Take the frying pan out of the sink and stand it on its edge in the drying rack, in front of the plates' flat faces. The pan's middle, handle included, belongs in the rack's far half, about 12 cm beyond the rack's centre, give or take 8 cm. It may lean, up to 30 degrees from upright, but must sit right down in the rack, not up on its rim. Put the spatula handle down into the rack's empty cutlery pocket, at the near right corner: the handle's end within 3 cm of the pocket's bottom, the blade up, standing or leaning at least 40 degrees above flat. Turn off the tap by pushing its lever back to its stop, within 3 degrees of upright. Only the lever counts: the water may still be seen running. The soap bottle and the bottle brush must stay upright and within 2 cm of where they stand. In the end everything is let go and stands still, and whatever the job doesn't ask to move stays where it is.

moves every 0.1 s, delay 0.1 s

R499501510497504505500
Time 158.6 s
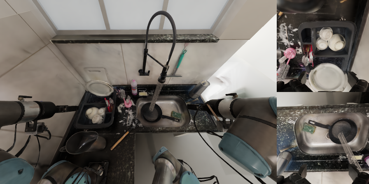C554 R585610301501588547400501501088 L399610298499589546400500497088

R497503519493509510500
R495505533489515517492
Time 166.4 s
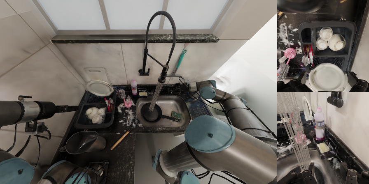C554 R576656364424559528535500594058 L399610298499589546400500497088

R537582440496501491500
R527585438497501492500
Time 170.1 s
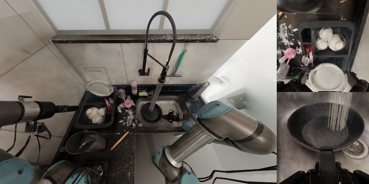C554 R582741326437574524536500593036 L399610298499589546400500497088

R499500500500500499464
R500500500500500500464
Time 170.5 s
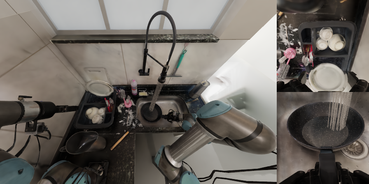C554 R582741326437574525536500593037 L399610298499589546400500497088

R500469499
R500457499500499499490
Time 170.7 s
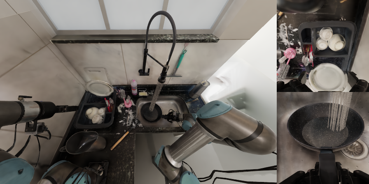C554 R582740326437574524536500593037 L399610298499589546400500497088

R499442499502498498490
R499430499503497497490
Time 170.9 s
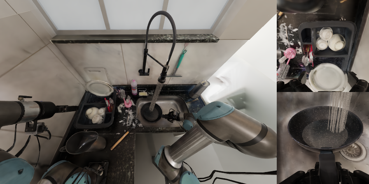C554 R582735326437574524536500593037 L399610298499589546400500497088

R498418499505495496490
R497409499506494495490
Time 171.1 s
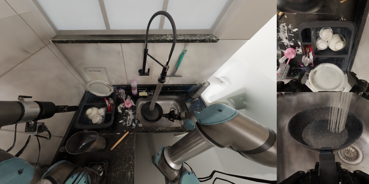C554 R582727326438574524535499594037 L399610298499589546400500497088

R497403499507493494490
R497398500507492494490
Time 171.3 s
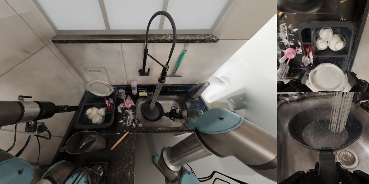C554 R581717326439575525533496594037 L399610298499589546400500497088

R495396500508491493490
R493396499509491493490
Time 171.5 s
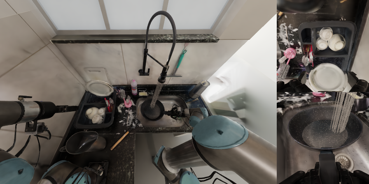C554 R581705326440576525530492595037 L399610298499589546400500497088

R487398499511489491490
R481401499513488490490
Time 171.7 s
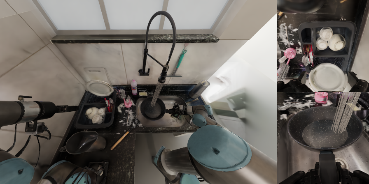C554 R581693326441577525526488596037 L399610298499589546400500497088

R472405499515485488490
R464409499517483487490
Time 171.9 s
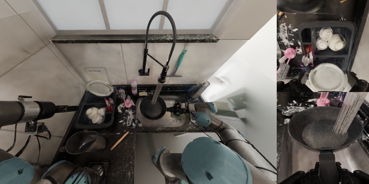C554 R579681326443577526520482596037 L399610298499589546400500497088

R458412498518481485490
R454415498519480484490
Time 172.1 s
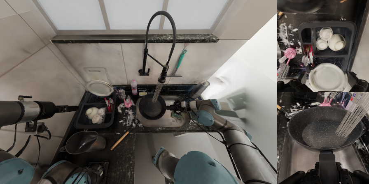C554 R575670326445579528513475596037 L399610298499589546400500497088

R450417499520480484490
R447419500520480484490
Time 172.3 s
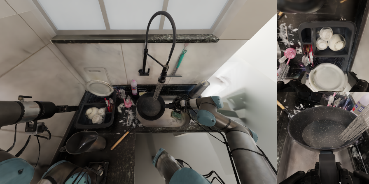C554 R570660326447580530503467594037 L399610298499589546400500497088

R442424502520480484490
R438428504520479484490
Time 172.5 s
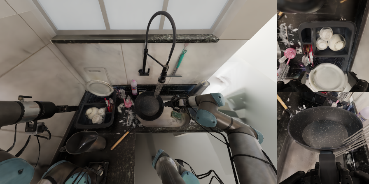C554 R563651326450581532493459591037 L399610298499589546400500497088

R432434507520479483490
R428438510521479483490
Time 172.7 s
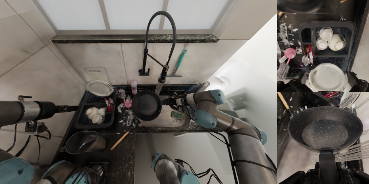C554 R556642327453581534482453586037 L399610298499589546400500497088

R424441512521479483490
R422443514521479484490
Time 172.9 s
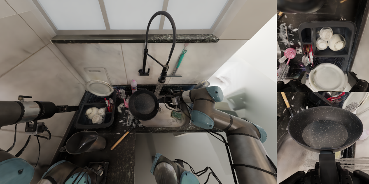C554 R548635328455581537471448580037 L399610298499589546400500497088

R420445515521479484490
R420445515521479484490
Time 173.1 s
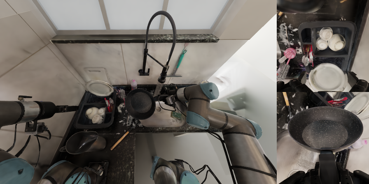C554 R538629329457581540460444572037 L399610298499589546400500497088

R422448515521480485490
R424450514520481485490
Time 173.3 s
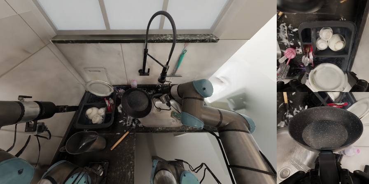C554 R529622331459580543451441563037 L399610298499589546400500497088

R433455512518483487490
R440459511516485488490
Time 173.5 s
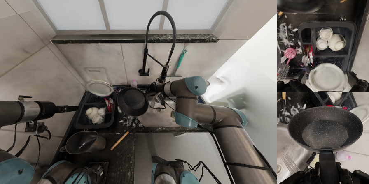C554 R520617333460579546442439554037 L399610298499589546400500497088

R457470507511490492490
R472480505507493495490
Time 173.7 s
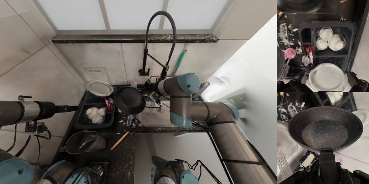C554 R512612334461578549436439546037 L399610298499589546400500497088

R485487502504496497490
R493492501503498498490
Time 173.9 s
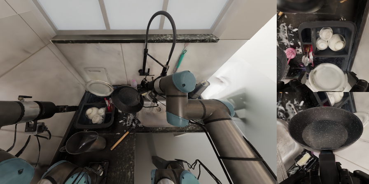C554 R508610335461577550433439542036 L399610298499589546400500497088

R497495500
R499496500
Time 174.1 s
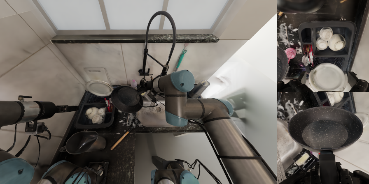C554 R507609335461577551432439540036 L399610298499589546400500497088

R500497500
R500498499
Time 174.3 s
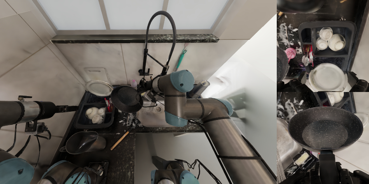C554 R507609335462577551431439540036 L399610298499589546400500497088

hold
hold
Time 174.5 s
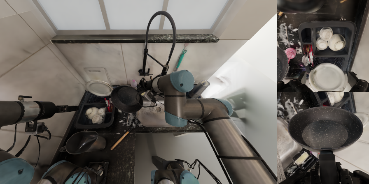C554 R507608335462577551431439539036 L399610298499589546400500497088

hold
hold
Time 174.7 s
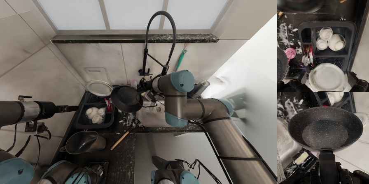C554 R507608335462577552431439539036 L399610298499589546400500497088

hold
hold
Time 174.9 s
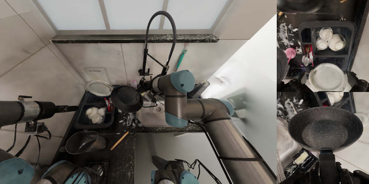C554 R507608335462577552431439539036 L399610298499589546400500497088

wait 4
R488496507502498499490
R476492513504497497490
R458486523508494494490
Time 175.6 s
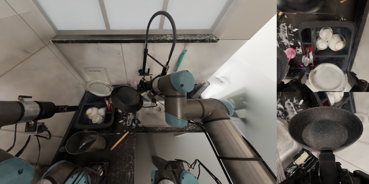C554 R506608335462577551431439539036 L399610298499589546400500497088

R443479530511492492490
R431475536513491490490
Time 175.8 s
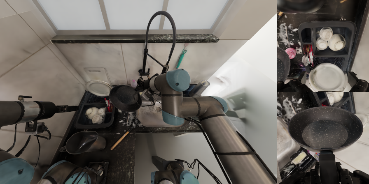C554 R502607337462576553429440536036 L399610298499589546400500497088

R422472540515489489490
R417471542516489489490
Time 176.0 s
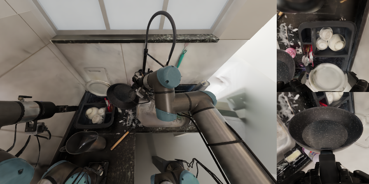C554 R494604341463575555425441530036 L399610298499589546400500497088

R414470544517488488490
R412471543516489489490
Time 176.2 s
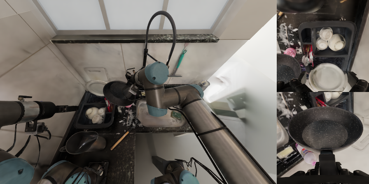C554 R485601346464573558421443523036 L399610298499589546400500497088

R410472542515489489490
R408477538513491491490
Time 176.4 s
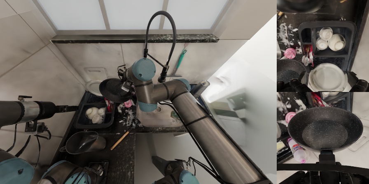C554 R474598352464571561418445515036 L399610298499589546400500497088

R406481535511493493490
R404487530508495495490
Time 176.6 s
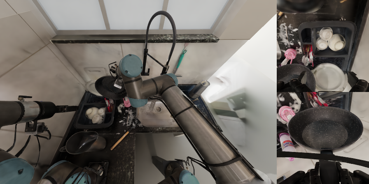C554 R463595356465569563415448509036 L399610298499589546400500497088

R403492526505497497490
R404498522503498498490
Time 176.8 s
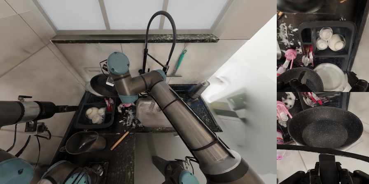C554 R452593360465567565414450505036 L399610298499589546400500497088

R405503519
R413513515501500497490
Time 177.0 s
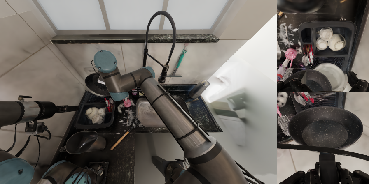C554 R440593363465567565413450504036 L399610298499589546400500497088

R421522512501500496490
R435536507500501493490
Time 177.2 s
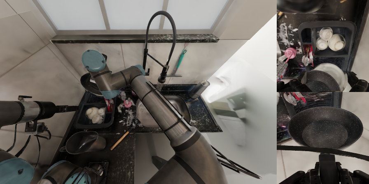C554 R430594365465567565413451503036 L399610298499589546400500497088

R447547503500501491490
R459555500500501490490
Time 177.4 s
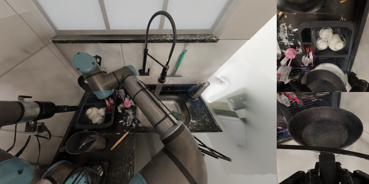C554 R421598366467568565412453504036 L399610298499589546400500497088

R467559499500501490490
R475561499500501491490
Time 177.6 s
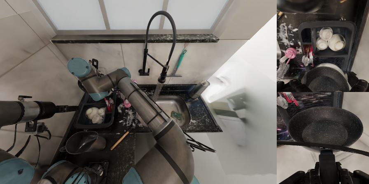C554 R416605366470569565410457504036 L399610298499589546400500497088

R480561500500501492490
R485558502500501493490
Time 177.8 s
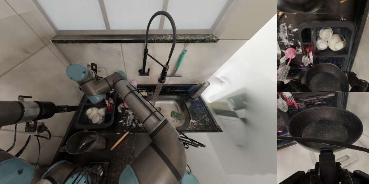C554 R413612366473571565408461505036 L399610298499589546400500497088

R488557503499501493490
R491550507498501494490
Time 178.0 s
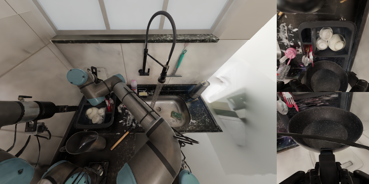C554 R411619366475572565407463505036 L399610298499589546400500497088

R493544509496501495490
R495536511496501496490
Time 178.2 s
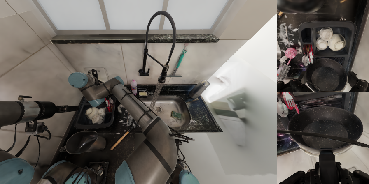C554 R410626366478573565406466506036 L399610298499589546400500497088

R496528512495501497490
R498522513495501498490
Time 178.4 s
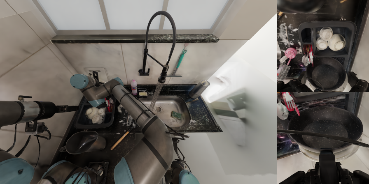C554 R409631368479574563406468507036 L399610298499589546400500497088

R499517513496500499490
R499514514495500499490
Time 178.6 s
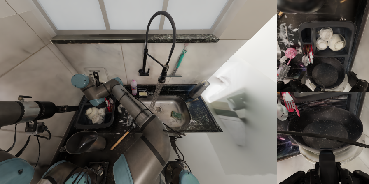C554 R408634369480576562405469508036 L399610298499589546400500497088

R499511514495500499490
R500510515494500499490
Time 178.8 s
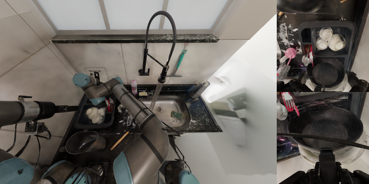C554 R408635371480577560405469508037 L399610298499589546400500497088

R500510516494500500490
R500509515494500500490
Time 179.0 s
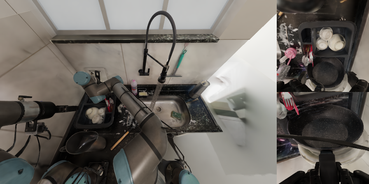C554 R408636372480578559405470509037 L399610298499589546400500497088

R500509514494500500490
R500508510496500500490
